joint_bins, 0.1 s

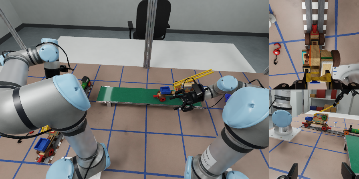R joints 70 -82 114 -62 -37 200, 404 -147 221, -21 93 -31, 97 25 8, 72. L joints -57 -96 -94 -100 108 37, 394 558 252, -47 7 -88, -14 -99 0, 32. Camera -110 57 897, 67 3 -74, 6 -100 1

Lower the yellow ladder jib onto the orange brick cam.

128 128 128 128 128 128 210 126 123 131 124 130 124 0
